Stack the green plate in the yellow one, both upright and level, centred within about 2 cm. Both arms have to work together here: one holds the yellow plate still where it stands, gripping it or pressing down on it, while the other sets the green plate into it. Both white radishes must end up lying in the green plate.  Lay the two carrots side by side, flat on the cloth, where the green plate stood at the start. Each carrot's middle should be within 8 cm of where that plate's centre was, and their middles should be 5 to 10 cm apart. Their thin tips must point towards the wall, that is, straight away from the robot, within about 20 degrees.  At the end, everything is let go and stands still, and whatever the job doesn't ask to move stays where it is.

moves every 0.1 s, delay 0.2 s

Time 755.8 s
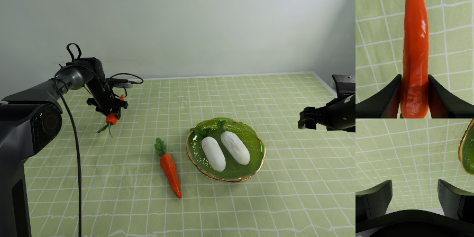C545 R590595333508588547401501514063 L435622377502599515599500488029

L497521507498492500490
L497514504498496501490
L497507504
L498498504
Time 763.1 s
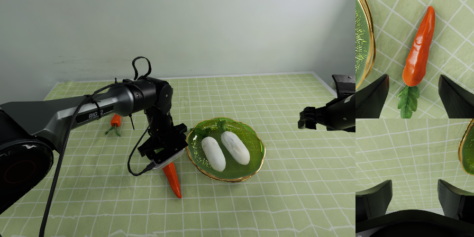C545 R590595333508588548401501514063 L490616326503600495418500443065

L500501498
L500502498
L500502498
L500501498
L500501498
L500502498
L500502498
L500501498
L500501498
L500502498
L500501498
L500501498
L500502498
L500507498
L501512498
L501521498
L502526498
L502529498
L502520498
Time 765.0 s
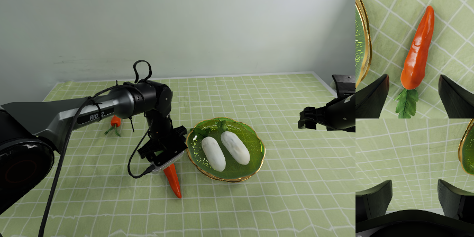C545 R590595333508588548401501514063 L489619325503600495418500443065

L502517498500501500500
L501516498
L501517498
L501516498
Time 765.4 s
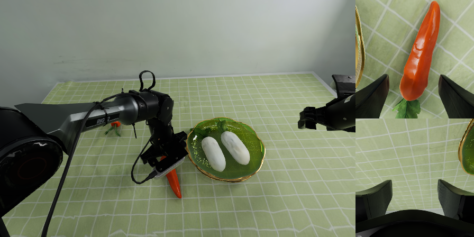C545 R590595333508588548401501514063 L490625325504600496418500443065

L501515498
L500513497
L500513497
L500513497
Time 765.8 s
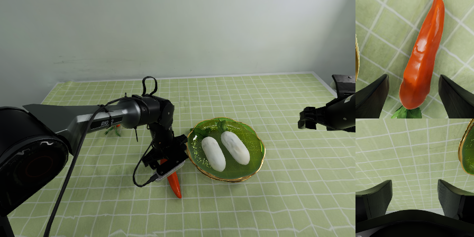C545 R590595333508588548401501514063 L490628325504600496418501443065

L501511497
L501508497
L500506497
L500506497
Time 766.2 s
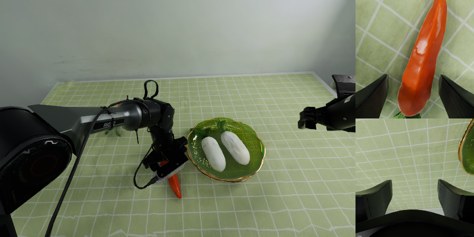C545 R590595333508588548401501514063 L490630325504600496418501443065

L500506498
L500506498
L500506498
L500505498
L500505498
L500504498
L500503498
L500503498
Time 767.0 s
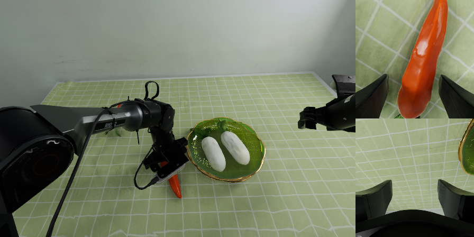C545 R590595333508588548401501514063 L490631325504600496418501443065

L500503498
L500503498
L500503498
L500502499
L500502499
L500502499
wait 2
L500501499499500500460
L500501499499501501460
L499500499499501501460
L499500500500500500463
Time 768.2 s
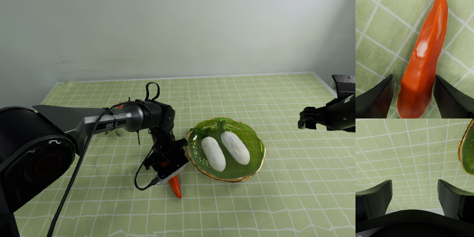C545 R590595333508588548401501514063 L490632325504600495418500443044

L499499500500500500464
L499499500500500500464
hold
L499494500
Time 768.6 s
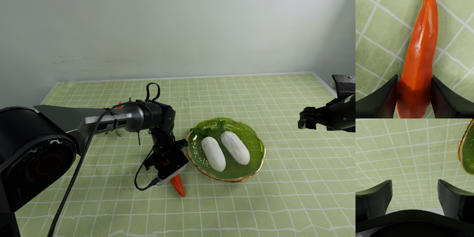C545 R590595333508588548401501514063 L490632325503600495417500444037

L499489500
L498477500500499500490
L498465501500497500490
L494461509500489500490
L490464515500480501490
L482474523500468501490
L477481529500460501490
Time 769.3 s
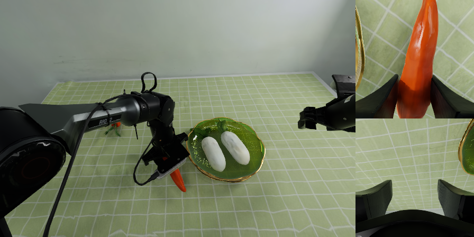C545 R590595333508588548401501514063 L491624325504600494421500439037

L474486534501455501490
L474488536501453501490
L474491535500453500490
L473492535500452500490
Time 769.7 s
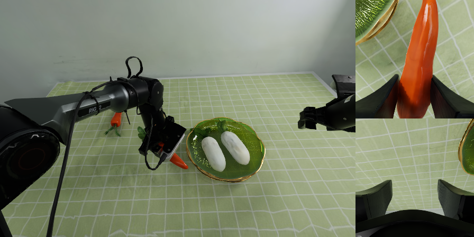C545 R590595333508588548401501514063 L485619335506600497454500411037

L473491535500452499490
L473491536500452499490
L473493536501452498490
L472494536501452498490
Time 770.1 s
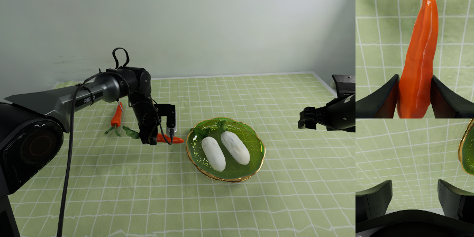C545 R590595333508588548401501514063 L477617346507600501506501400037

L472497537501452498490
L472499538501452498490
L471500538501452498490
L471500537501452497490
